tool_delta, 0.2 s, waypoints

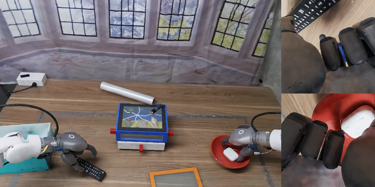R 430 889 575, 15 98 9, 50 0 -86, 66, tips -58 -123 238, -54 -203 238, -17 -140 136, 2 -141 135, 18 -144 125. L -194 859 498, 15 99 -8, 49 0 87, 56, tips -66 132 230, -65 199 229, -28 144 137, -6 148 132, 11 152 128. Camera 918, 2 69 72, 100 -3 0

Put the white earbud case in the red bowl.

R503500480500501499503t500500500 L501500500499500500502t500500500i500499500
